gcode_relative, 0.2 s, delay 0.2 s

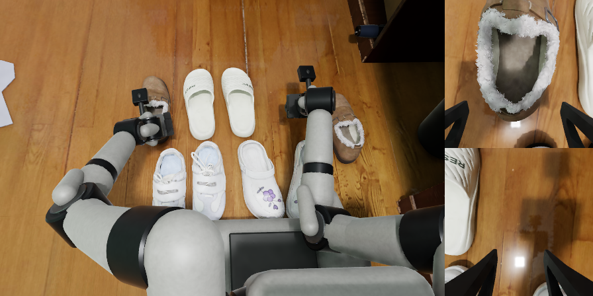R 535 -115 125, 44 15 -89, 7 -99 -13, 45. L 498 318 90, 50 1 -86, 14 -99 7, 89. Camera 50 128 988, 38 -2 -92, -3 -100 1

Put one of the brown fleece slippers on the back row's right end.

T1 G91 G1 X-14.6 Y-35.8 Z-3.9 A0.4 B2.7 C-0.1 S45.8
T2 G91 G1 X0.0 Y0.0 Z0.0 A0.0 B0.0 C0.0 S90.0
